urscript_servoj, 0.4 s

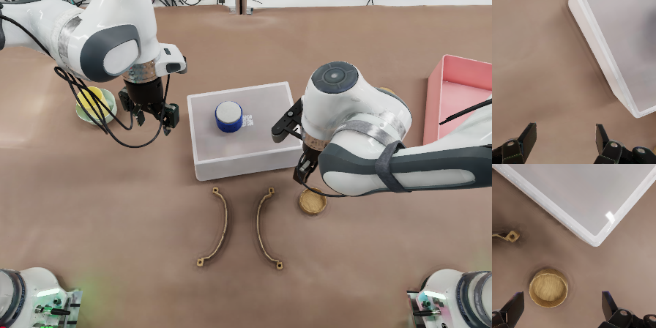R joints 10 5 37 -139 -9 137 5, 310 -186 123, -5 -9 -99, 77 -64 2, 84. L joints -50 10 13 -121 -7 118 -13, 394 219 180, -20 10 -97, -35 -93 -2, 66. Camera 19 -15 867, 37 1 -93, 0 -100 0
servoj([0.1780, 0.0882, 0.6457, -2.4220, -0.1532, 2.3967, 0.0956]) # right
rq_move(2) # right
servoj([-0.8713, 0.1725, 0.2237, -2.1090, -0.1173, 2.0547, -0.2242]) # left
rq_move(57) # left

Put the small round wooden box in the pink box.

servoj([0.2048, 0.1176, 0.6765, -2.5698, -0.1932, 2.4668, 0.0646]) # right
rq_move(0) # right
servoj([-0.7185, 0.1175, 0.3311, -2.1363, -0.0855, 1.9504, -0.0318]) # left
rq_move(56) # left
